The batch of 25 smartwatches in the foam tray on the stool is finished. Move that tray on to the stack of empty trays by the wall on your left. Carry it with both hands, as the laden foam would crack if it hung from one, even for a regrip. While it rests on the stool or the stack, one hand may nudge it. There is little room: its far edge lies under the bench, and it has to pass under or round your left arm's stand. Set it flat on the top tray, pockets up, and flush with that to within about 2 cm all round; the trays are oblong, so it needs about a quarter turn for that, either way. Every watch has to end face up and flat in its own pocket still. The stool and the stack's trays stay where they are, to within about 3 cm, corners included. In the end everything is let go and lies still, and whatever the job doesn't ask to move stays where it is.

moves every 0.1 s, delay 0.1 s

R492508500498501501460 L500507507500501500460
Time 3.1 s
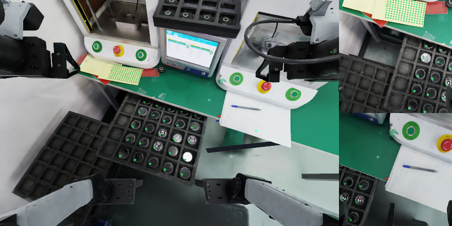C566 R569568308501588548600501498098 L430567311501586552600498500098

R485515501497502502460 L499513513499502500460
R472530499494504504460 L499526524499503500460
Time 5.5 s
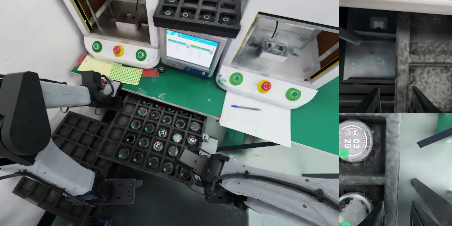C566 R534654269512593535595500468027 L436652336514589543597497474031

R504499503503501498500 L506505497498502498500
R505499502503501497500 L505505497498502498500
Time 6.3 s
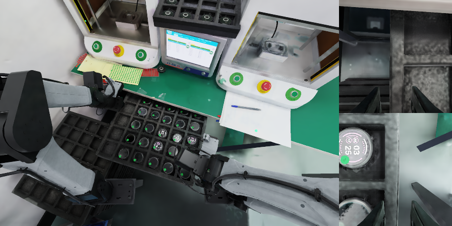C566 R535653270513591539594500467027 L438654335517589542596495472031

hold
hold
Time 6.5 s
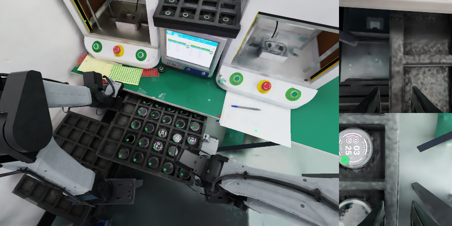C566 R535653270514591538594500467027 L438654335517589541596495472031

R494503502500499502500 L500503499
R488505504501498504500 L501505499
R486505504502498504500 L501506499
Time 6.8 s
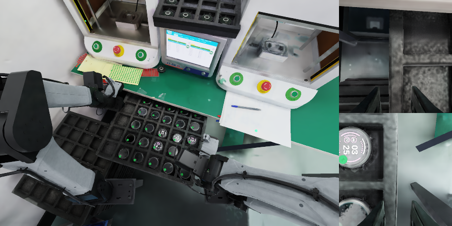C566 R535654270515591538594499467027 L438654335517590541596494472031

R487505504501498504500 L501507500
R490505503501498503500 L500508501500500500500
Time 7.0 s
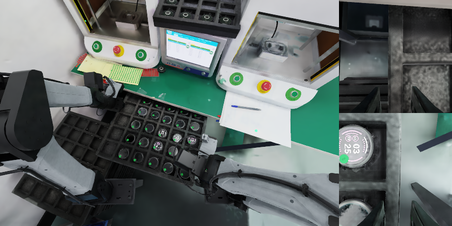C566 R533655270513591539595500468027 L438655335517590540596494472031

R493506503500499502500 L500508501
R494507503 L500508501
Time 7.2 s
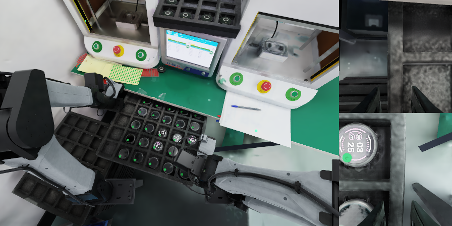C566 R533656271513591539595500468027 L438657334517590539596494472031

R496508502500499500500 L500507502500500500500
R497508501499500500500 L500507502
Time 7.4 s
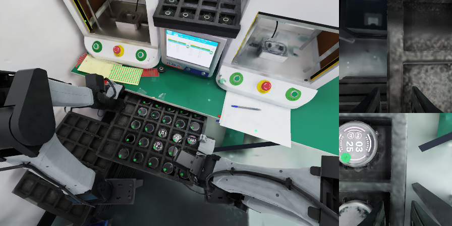C566 R533657271514591538595499468027 L438658334517590539596494472031

R499507501499500499500 L500507502
R500506501499500499500 L500506504
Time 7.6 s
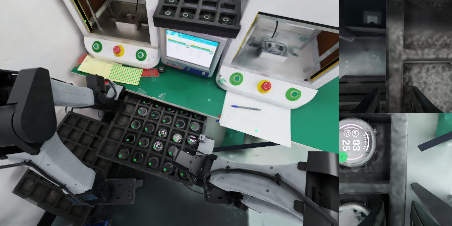C566 R533659271515591538595497468027 L438659334517591538596493472031

R499503501 L500503505
R498501502 L500501504
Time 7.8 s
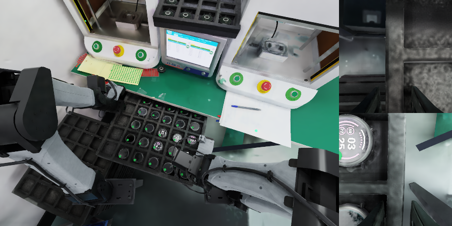C566 R534659270517591537595496468027 L438660334517591538596493472031

R497500502 L500500504
R497500502 L500499504
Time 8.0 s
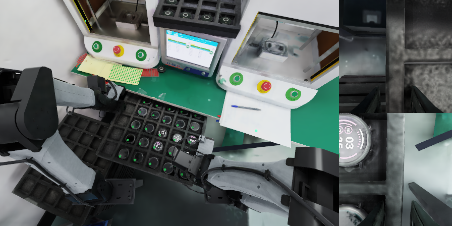C566 R534659270516591537595496468027 L438660334517591538596493472031

R497500502 L500499503
R497500502 L500499503
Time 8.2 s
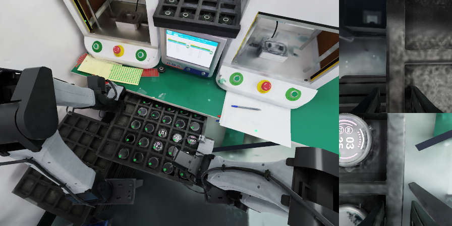C566 R534659270516591537595496468027 L438660334517591538596493472031

R498500502 L500500502
R498500501
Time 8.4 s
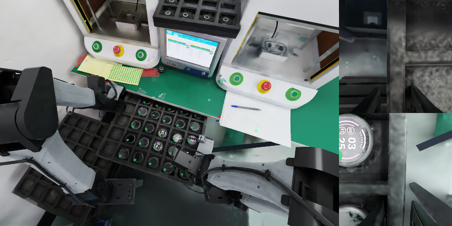C566 R533659271516591537595497468027 L438660335517590539596494472031

hold
hold
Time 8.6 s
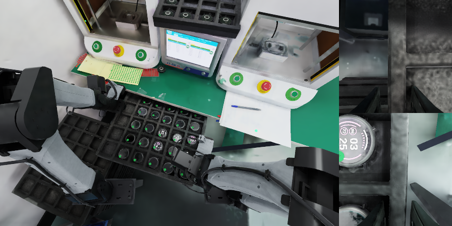C566 R533659271515591538595497468027 L438660335517590540596494472031

hold
L500501498
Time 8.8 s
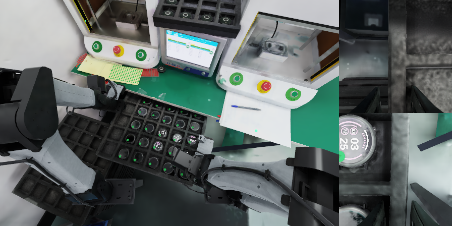C566 R533659271515591538595497468027 L438660335517590540596494472031

hold
hold
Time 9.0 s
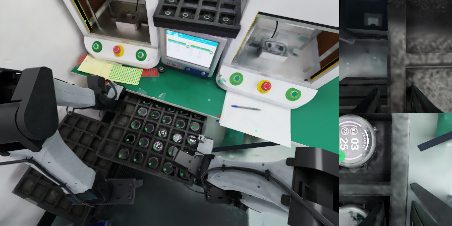C566 R533659271515591538595497468027 L438660335517590540596494472031

hold
R500500500499500500473 L500500500499500500468
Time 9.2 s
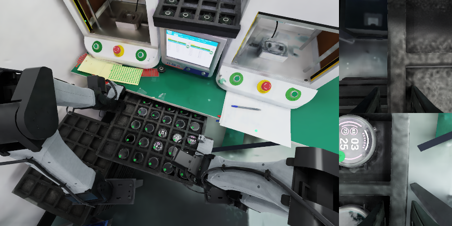C566 R533659271515591538595497468027 L438660335517590540596494472031

R500500500499500500473 L500500500499500500468
R501500499499500499486 L500500500500500500486
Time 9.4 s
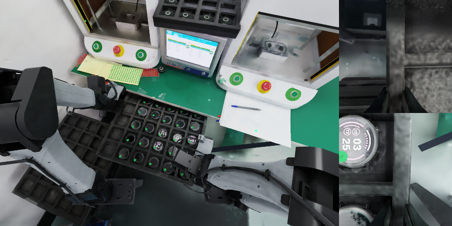C566 R533659271515591538595498468015 L438660335518590540596494471015

R501500498499500500486 L499500500499499500486
R501500498499500500486 L499500500499499500486
